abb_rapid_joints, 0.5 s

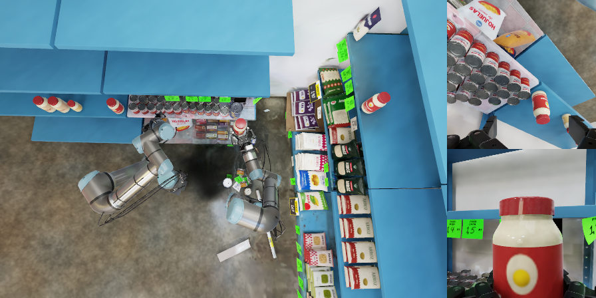R joints 89 -95 145 -230 -51 -180, 426 -10 310, 79 61 -1, 61 -79 0, 70. L joints 56 -134 110 -57 -51 -104, 276 481 333, 26 59 -76, -92 39 0, 87. Camera -18 -3 1656, 21 2 -98, 33 -94 5
T_ROB_R: MoveAbsJ [89.0,-95.3,145.4,-229.8,-51.0,-180.1], vmax, fine, tool0;
T_ROB_R: g_MoveTo 70.1;
T_ROB_L: MoveAbsJ [56.0,-134.2,110.3,-57.3,-50.8,-104.1], vmax, fine, tool0;
T_ROB_L: g_MoveTo 86.8;

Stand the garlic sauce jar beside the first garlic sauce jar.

T_ROB_R: MoveAbsJ [112.1,-76.5,127.5,-230.7,-57.0,-180.1], vmax, fine, tool0;
T_ROB_R: g_MoveTo 29.8;
T_ROB_L: g_MoveTo 87.3;
